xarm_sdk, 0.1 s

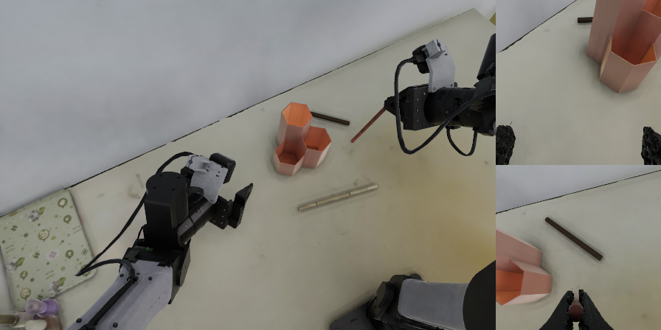R 305 -401 169, 68 15 -72, -10 -95 -28, 6. L 345 -89 76, 41 -78 -47, -86 -50 10, 84. Camera 104 -2 700, 37 -19 -91, -46 -89 0
right.set_servo_cartesian([304.7, -401.0, 168.8, -158.5, -39.1, -19.8])
right.set_gripper_position(59)
left.set_servo_cartesian([344.8, -89.2, 75.7, 168.1, -61.3, -49.2])
left.set_gripper_position(762)

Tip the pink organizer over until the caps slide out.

right.set_gripper_position(0)
left.set_servo_cartesian([337.3, -128.4, 69.6, 174.4, -68.9, -63.5])
left.set_gripper_position(758)
